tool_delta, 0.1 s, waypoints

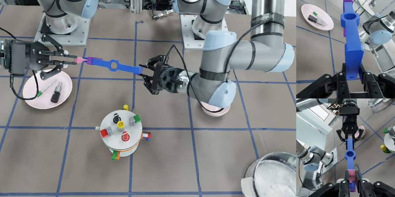R -202 510 424, 86 43 28, -11 69 -71, 15. L 11 604 465, -70 44 56, 18 -65 74, 27. Camera 801, 5 86 50, 100 -5 0

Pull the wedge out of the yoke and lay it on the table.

R507503485500500500485 L500500500500500501474
